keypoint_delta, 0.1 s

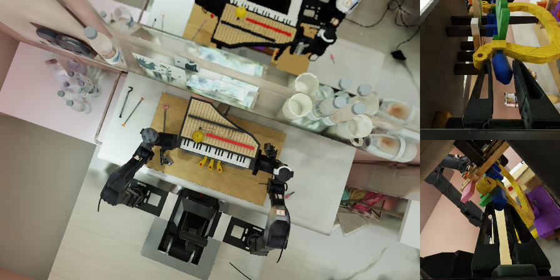R 122 1055 -6, -96 0 29, 21 70 68, 9. L -63 1061 47, 99 0 -14, 0 100 0, 20. Camera 1296, 0 100 6, 100 0 0

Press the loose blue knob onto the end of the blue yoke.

R500500500501503503499497497 L497500500501496502501505502
